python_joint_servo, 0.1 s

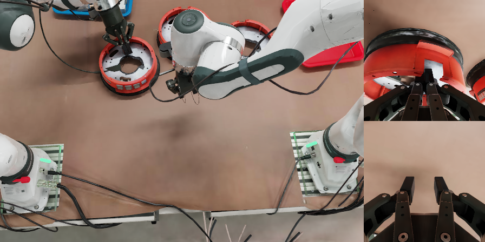R joints 58 5 10 -130 -2 135 53, 193 -37 151, 0 0 -100, 29 -96 0, 34. L joints -34 33 7 -107 -33 117 -37, 435 181 48, -44 -23 -87, 49 -87 -2, 0. Camera -249 8 1085, 34 -2 -94, -7 -100 0
right.servo_j([1.021, 0.095, 0.168, -2.273, -0.035, 2.351, 0.933])
right.gripper.move(0.034)
left.servo_j([-0.595, 0.569, 0.125, -1.869, -0.582, 2.039, -0.642])
left.gripper.move(0.000)

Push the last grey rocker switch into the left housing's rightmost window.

right.servo_j([1.021, 0.085, 0.169, -2.280, -0.032, 2.344, 0.931])
left.servo_j([-0.593, 0.599, 0.115, -1.907, -0.610, 2.109, -0.600])
